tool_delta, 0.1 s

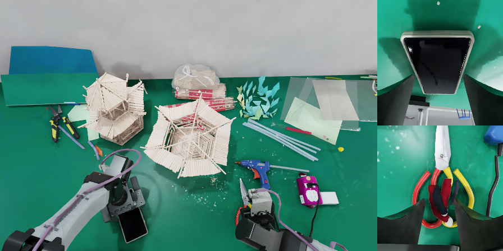R 218 864 69, -8 81 58, 99 -1 16, 50. L -196 870 97, 0 100 -2, 91 1 41, 86. Camera 889, 1 90 44, 100 -1 0

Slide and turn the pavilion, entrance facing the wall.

R512501486502503503501 L504504480498503499501
